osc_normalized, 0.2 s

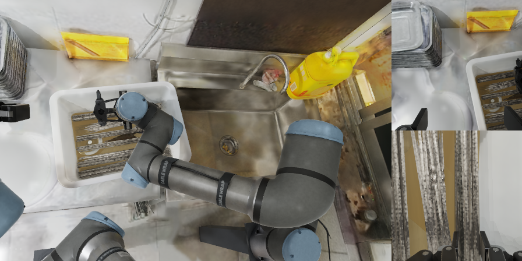R 527 170 46, 34 4 -94, 93 13 35, 27. L 375 424 416, 47 0 -88, -1 -100 -1, 88. Camera 146 196 955, 30 -30 -91, -10 -95 28

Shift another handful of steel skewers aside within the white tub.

[0.001, 0.002, -0.012, 0.000, 0.000, 0.000, 0.99, 0.000, 0.000, 0.000, 0.000, 0.000, 0.000, -1.00]
